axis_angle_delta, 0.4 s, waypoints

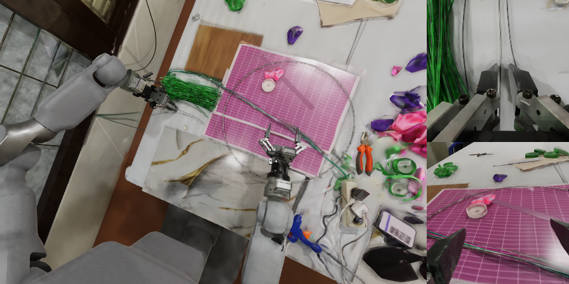R 537 -210 109, 94 14 -30, 14 -99 -1, 88. L 501 240 11, -6 -46 -88, -99 13 -1, 12. Camera 382 -136 776, 4 21 -98, 32 -93 -19

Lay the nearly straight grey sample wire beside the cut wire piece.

left position: 0.2 0.0 -0.3; gripper: 1.0
